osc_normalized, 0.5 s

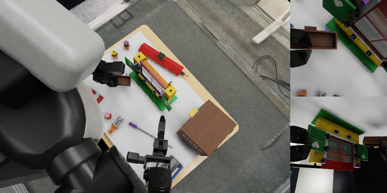R 269 -166 172, 67 66 -34, 24 24 94, 0. L 213 115 101, 24 -24 -94, -70 -71 0, 4. Camera 117 -236 1142, 15 19 -97, 78 -62 0

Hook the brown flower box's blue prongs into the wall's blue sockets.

[0.003, 0.000, 0.002, 0.000, 0.000, 0.000, 1.00, 0.065, -0.240, 0.043, -0.007, -0.009, -0.559, 1.00]
